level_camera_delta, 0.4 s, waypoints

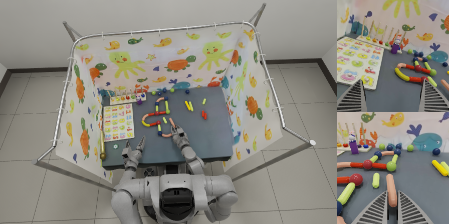R 36 1259 559, -27 47 84, 95 0 31, 17. L -234 1201 435, 0 38 93, 94 -33 14, 119. Camera 1296, -1 88 48, 100 1 0

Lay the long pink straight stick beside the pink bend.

R495519491496500499486
